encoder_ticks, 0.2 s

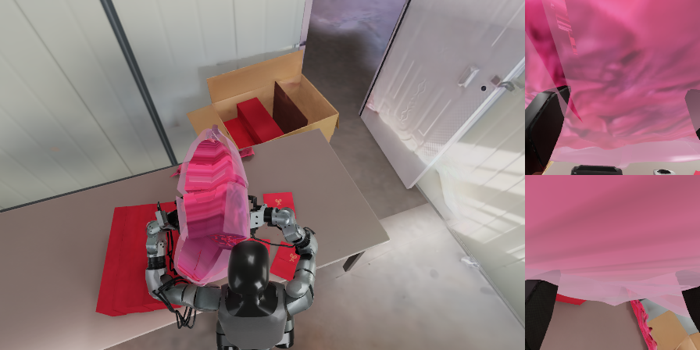R joints -81 -28 7 -28 14 53 63, 263 68 317, 19 96 -20, 78 -2 63, 82. L joints -28 71 20 3 -89 7 -70, 254 194 347, 23 -85 48, -89 -38 -24, 82. Camera -149 -13 1171, 55 -1 -84, 1 -100 2
1122,1727,2132,1727,2211,2646,2761,82,1735,2861,2273,2087,1032,2124,1255,82

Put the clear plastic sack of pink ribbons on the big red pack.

1070,1788,2182,1809,2187,2574,2738,82,1876,2873,2415,2075,1029,2120,1249,82
